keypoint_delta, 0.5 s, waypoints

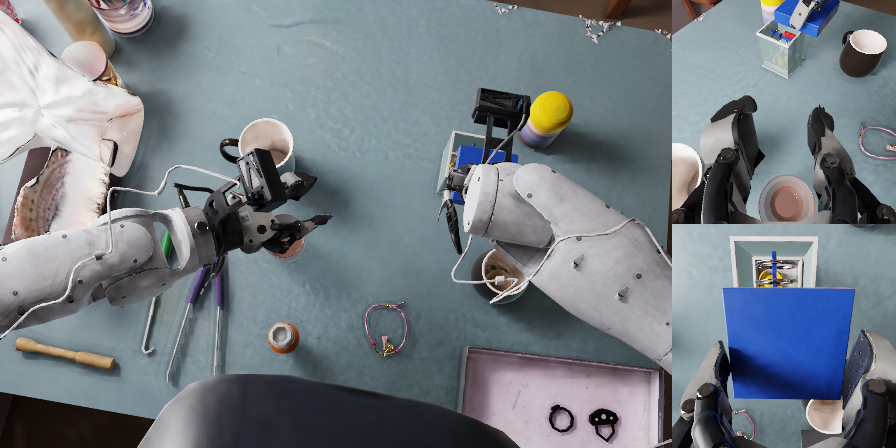R 210 903 280, 8 91 42, 98 0 -18, 91. L -28 851 233, 88 31 36, 38 -1 -93, 38. Camera 1039, 0 97 23, 100 0 0

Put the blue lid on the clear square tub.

R486501502541500494461500506 L500500500502500496498500504
